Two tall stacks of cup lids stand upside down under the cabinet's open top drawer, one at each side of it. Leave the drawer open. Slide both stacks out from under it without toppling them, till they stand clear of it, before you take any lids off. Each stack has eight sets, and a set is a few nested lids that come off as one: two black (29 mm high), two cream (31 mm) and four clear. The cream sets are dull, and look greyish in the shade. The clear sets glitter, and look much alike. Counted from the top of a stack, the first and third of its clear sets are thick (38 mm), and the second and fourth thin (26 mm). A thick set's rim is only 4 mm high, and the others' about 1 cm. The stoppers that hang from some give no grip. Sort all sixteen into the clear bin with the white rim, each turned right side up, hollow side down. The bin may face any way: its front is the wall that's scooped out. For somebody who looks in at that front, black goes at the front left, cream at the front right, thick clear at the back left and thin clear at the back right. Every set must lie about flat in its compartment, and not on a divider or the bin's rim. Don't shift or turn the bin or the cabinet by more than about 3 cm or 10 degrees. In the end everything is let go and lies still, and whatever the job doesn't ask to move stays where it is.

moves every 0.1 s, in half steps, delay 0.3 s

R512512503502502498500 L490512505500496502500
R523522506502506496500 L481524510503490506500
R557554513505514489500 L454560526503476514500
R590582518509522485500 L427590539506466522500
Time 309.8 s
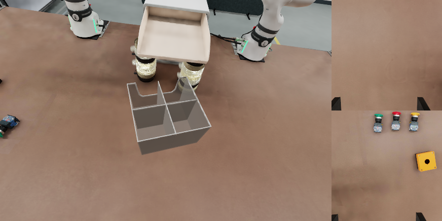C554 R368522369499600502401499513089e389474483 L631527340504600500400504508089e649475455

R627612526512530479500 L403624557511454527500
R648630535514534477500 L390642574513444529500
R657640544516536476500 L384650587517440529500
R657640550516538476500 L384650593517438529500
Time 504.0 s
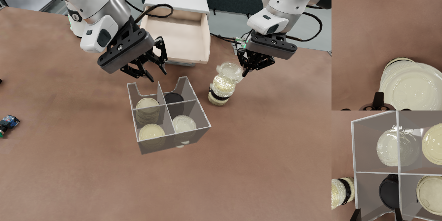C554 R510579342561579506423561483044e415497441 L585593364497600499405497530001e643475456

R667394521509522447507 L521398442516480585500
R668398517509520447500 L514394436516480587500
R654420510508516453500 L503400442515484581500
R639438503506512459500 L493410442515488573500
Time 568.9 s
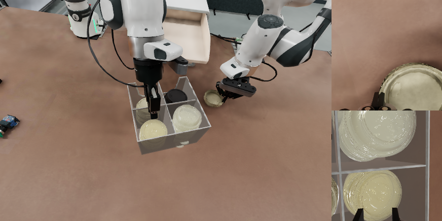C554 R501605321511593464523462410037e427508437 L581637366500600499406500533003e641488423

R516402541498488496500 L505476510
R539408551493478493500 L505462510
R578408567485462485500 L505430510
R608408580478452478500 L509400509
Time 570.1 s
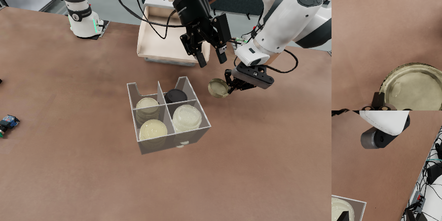C554 R546562340557567453544426449069e424498445 L579614360485598510408482535003e645482433

R530486525484484497500 L466370411540522589498
R511500511490492501500 L455370406541520593498
R504508502492494503500 L452382414534518587498
R506510499494496503500 L453390422530514582498
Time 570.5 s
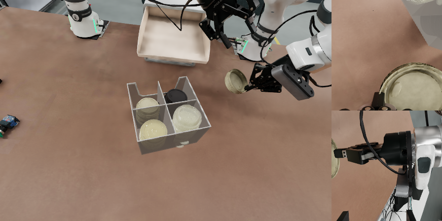C554 R558552348569555453543417465070e426498446 L584596347457585531422448536003e654487426

R517518492494496503500 L455408446520510562498
R529526485494496503500 L459420468512508547498
R546538476494496503500 L465428487505506534498
R559548468494496503500 L470430501500506524498
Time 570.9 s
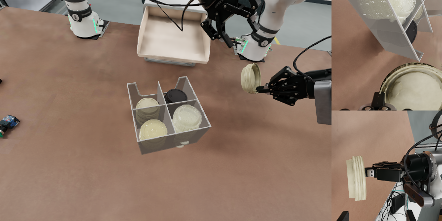C554 R559553347569555453543417466070e426500445 L582586335435560546446421528003e664500410

R563550466494496505500 L475434508498504518498
R563548468494496505500 L477438510495504516498
R550534475494496505500 L477442512497504514498
R539522482492496505500 L479444512497504514498
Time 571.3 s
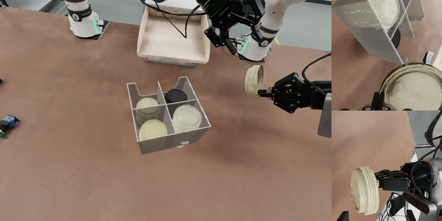C554 R564558343570555454543416466070e430506442 L580585332431554548452416526003e666507404

R525512492492496505500 L487452511497504512498
R516506501492496505500 L495468509497502506498
R511504505493496507500 L503482508
R509502509495496507500 L505494508
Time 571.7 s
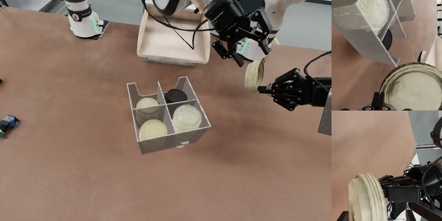C554 R569562339570554454542416466070e435514438 L577580332429550549458413527003e666506405

R509504509495496507500 L505500508
R507506511495496507500 L503506508
R507506509495498507500 L501508506
R505504506496498504500 L498506504
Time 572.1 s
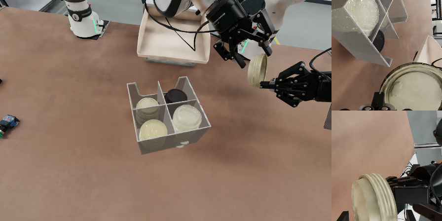C554 R570562339570554453542416467070e436515438 L577577332428550549459413528003e666505406

L498504500
hold
R496498496 L499500494
R496500498 L499500494
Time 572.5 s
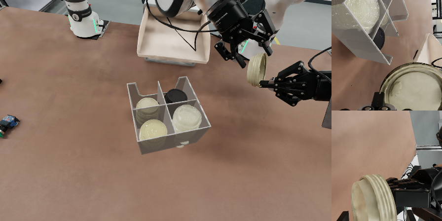C554 R571562340570554453545416469070e436515439 L578577334429549550459413527003e666505406

L500500496
hold
hold
hold
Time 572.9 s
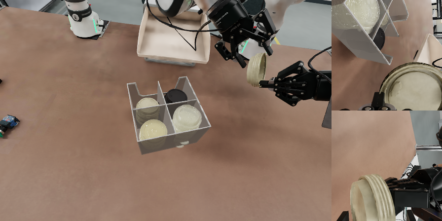C554 R571562340570554453545416469070e437515439 L578577333429550549459413528003e666504406

hold
R496500502
R496500502
R494498505
R495498507
R497498506500500500460
R497498508502500500460
R497498508502500500460
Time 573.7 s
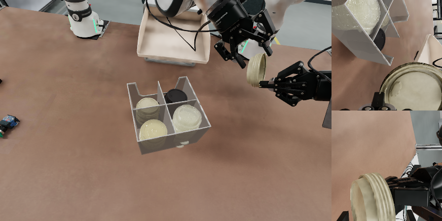C554 R570562339569554453545416469070e436515439 L578577333429550549458413528003e666504406

R497498508502500500460
R497498508502500500460
R497498508502500500460
R497498508502500500460 L498502500500500500522
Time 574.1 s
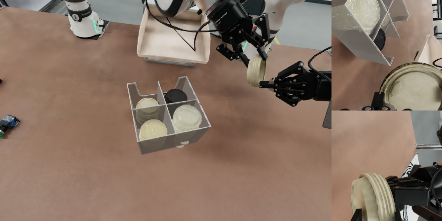C554 R570562339569554453545416469041e436515439 L578577333428550549458413528003e666504406

R497498508 L498500500500500500522
R499496506 L502498496500500500522
R498496502500500500461 L504498496500500500508
R496498498502502498462 L521486484
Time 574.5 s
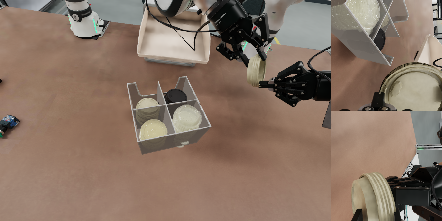C554 R570563340569555453545416469039e436515439 L578578333428550549458413528016e666504406

R494500497504504498462 L538474472
R472508497521512492490 L552456475
R452516498539520486490 L560444480
R414528500566534480490 L557432511502502500540
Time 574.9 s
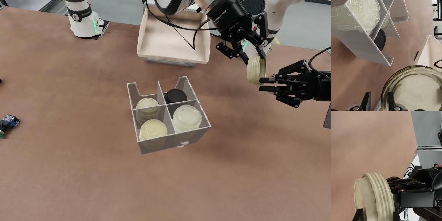C554 R570562340569555453545417469038e435513439 L579577332428550548458414528025e667504407

R382534503588546478490 L549426536502502500540
R358538509604558478490 L542418560502502498540
R347540514611566480490 L537416579502502498540
R345540518611572482490 L533430577502502496537
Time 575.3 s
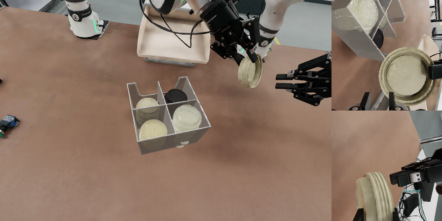C554 R561565339568560459531425442037e429509438 L587568331427549548459413528039e668501410

R347542518611578486490 L531446569500502496524
R351542516610582490490 L523470548500502496511
R355540513608586492490 L513486531
R356536507602592499490 L506494518
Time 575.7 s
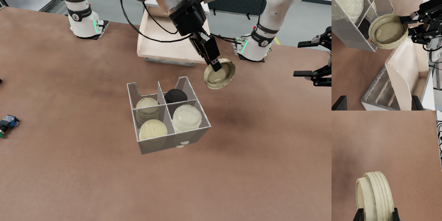C554 R537571340562574474498469405037e417500439 L591556340427549548459413527089e668494418

R358536503599594503490 L503496512
R362532503595596509490 L503496506
R365530500591596512490 L502494504
R385522499580588513490 L502494502
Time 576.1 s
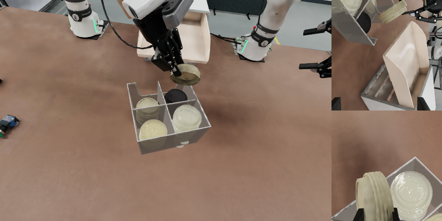C554 R513579343553584492455520413037e410495442 L592555343428551548457414528089e667489423

R407516495567578512490 L500496500
R449504489545554506490
R481496486528536501490
R506490483516520497490
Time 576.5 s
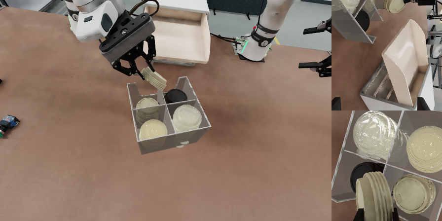C554 R490585345543590508419542458036e407493442 L593554344428550548458414528089e667489423

R519488484507510493490
R522488482503506492490
R522488480503504492490
R522488480503504492490
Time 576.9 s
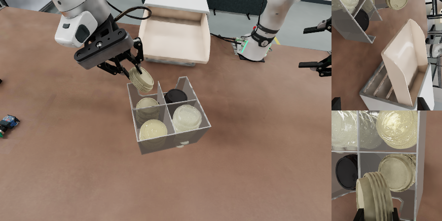C554 R485586346540591512413542475036e406493442 L593554344428550549458414528089e667489423

R522488480501504492490
R520492478501502494490
R516498482
R513502487
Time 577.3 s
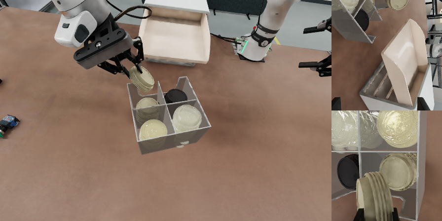C554 R486585346542590512413544476036e406494442 L593554344428550549458414528089e667489423

R509504491
R504504496
hold
R496498502
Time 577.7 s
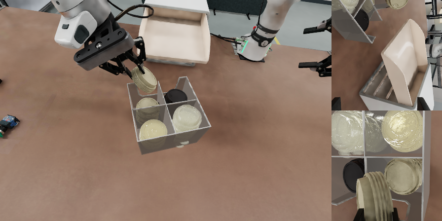C554 R488585343544589512414545477036e407495440 L593554344428550549458413528089e667490423

R496496502
R496496502
R496496504
R496498504
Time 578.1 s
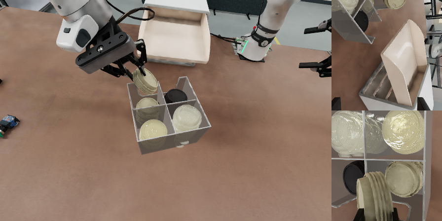C554 R488585343544589512414546477036e408496439 L593554344428550549459413528089e668490422

R496498504
R496498504
R496498504
R496498504
R496498504
R496498504
R496500504
R496500502
R496502502
R496502502
R498512502500500498490
R500522500
R504546498501500492490
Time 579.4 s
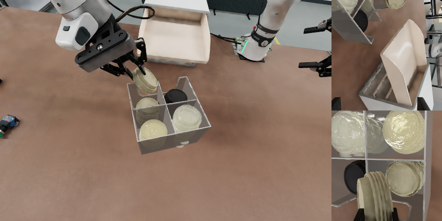C554 R488585343544589512414545477036e407495440 L593554344428550549459413528089e668490422

R510568495501502488490
R513578491501502486490
R517582488501502488490
R521570486499502490490
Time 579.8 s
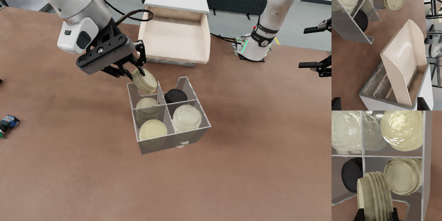C554 R488589345545588514415547477036e407496439 L593554344428550549459413528089e668490422

R525556486499502492490
R525540486499502494490
R525530488
R523520486
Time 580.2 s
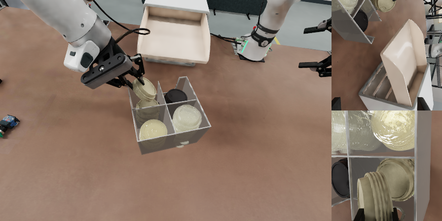C554 R488600345548587514416550478036e407498437 L593554344428550549459413528089e668490422

R521514486
R521510486
R519508486497500494490
R521508486497500494514
